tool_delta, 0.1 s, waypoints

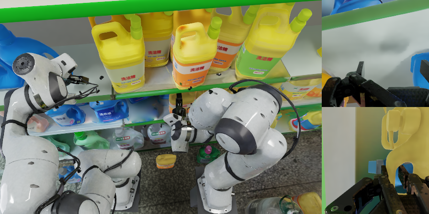R 110 918 615, 3 1 100, 7 100 -1, 24. L -381 740 549, 3 88 47, -100 0 7, 87. Camera 1138, 1 87 49, 100 -1 0

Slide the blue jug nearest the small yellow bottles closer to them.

R496492457492504507508
